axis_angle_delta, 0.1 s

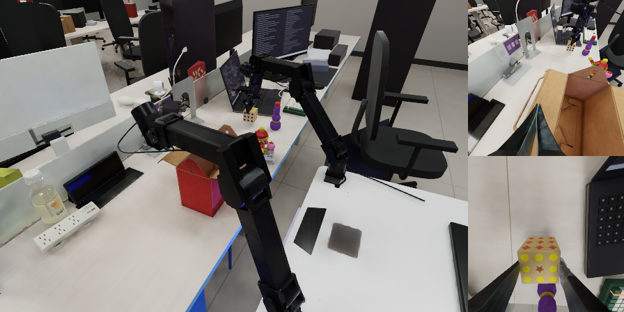R 461 -498 90, 16 1 -99, 10 -99 1, 56. L 472 38 230, 32 -81 -49, -93 -37 -1, 0. Camera -26 613 688, 37 -72 -59, -89 -46 0

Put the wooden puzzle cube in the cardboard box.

right position: 1.4 3.0 5.9; rotation: -0.30 -0.58 0.76 11.5; gripper: 1.5
left position: 0.0 0.0 0.0
